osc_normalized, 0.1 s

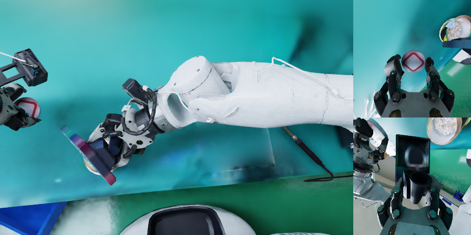R 314 234 191, -22 78 -59, -54 -60 -59, 56. L 429 401 133, 20 -28 -94, -84 -54 -2, 59. Camera 181 174 867, 26 -14 -95, -11 -99 11

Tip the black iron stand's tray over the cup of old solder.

[0.000, -0.039, -0.024, 0.089, 0.016, -0.028, 0.74, 0.000, 0.000, 0.000, 0.000, 0.000, 0.000, 0.19]
